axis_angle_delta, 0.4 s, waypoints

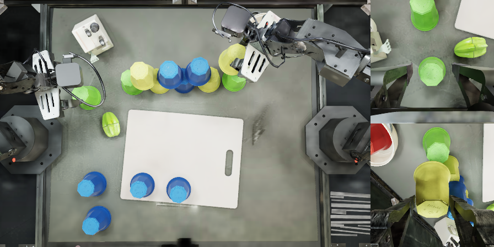R 210 -133 177, 15 36 -92, -91 41 1, 52. L 128 277 143, 8 -38 -92, -98 -19 -1, 54. Camera 2 1 850, 5 -1 -100, 0 -100 1

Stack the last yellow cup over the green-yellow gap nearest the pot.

right position: -1.1 0.2 0.2; rotation: 0.17 -0.95 0.26 0.6; gripper: 3.6
left position: -0.1 1.1 -1.7; rotation: -0.34 0.30 0.89 1.3; gripper: 5.4
